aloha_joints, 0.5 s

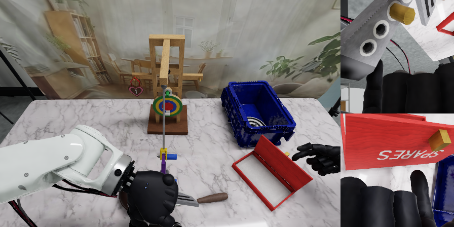R joints -67 -25 60 -55 27 32 58, 413 -464 138, 33 93 -15, 1 15 99, 41, tips -24 -129 201, -10 -177 196, -30 -138 94, -13 -137 83, 2 -129 80. L joints 42 -35 -17 -125 50 -48 -5, 189 5 233, -31 0 -95, -1 -100 0, 51, tips -46 133 192, -34 190 187, -29 139 86, -18 136 76, 1 131 70. Camera 84 -15 708, 68 0 -73, 0 -100 0
[0.726, -0.615, -0.289, -2.177, 0.870, -0.832, -0.088, 0.53, -0.046, 0.133, 0.192, -0.034, 0.190, 0.187, -0.029, 0.139, 0.086, -0.018, 0.136, 0.076, 0.001, 0.131, 0.070, -1.163, -0.442, 1.045, -0.952, 0.474, 0.567, 1.007, 0.46, -0.024, -0.129, 0.201, -0.010, -0.177, 0.196, -0.030, -0.138, 0.094, -0.013, -0.137, 0.083, 0.002, -0.129, 0.080]

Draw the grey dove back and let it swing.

[0.721, -0.614, -0.290, -2.182, 0.876, -0.827, -0.083, 0.05, -0.046, 0.134, 0.192, -0.034, 0.190, 0.187, -0.029, 0.139, 0.086, -0.018, 0.136, 0.076, 0.001, 0.131, 0.070, -1.163, -0.442, 1.045, -0.952, 0.474, 0.567, 1.007, 0.44, -0.024, -0.129, 0.201, -0.011, -0.178, 0.196, -0.030, -0.138, 0.094, -0.013, -0.137, 0.083, 0.002, -0.129, 0.080]
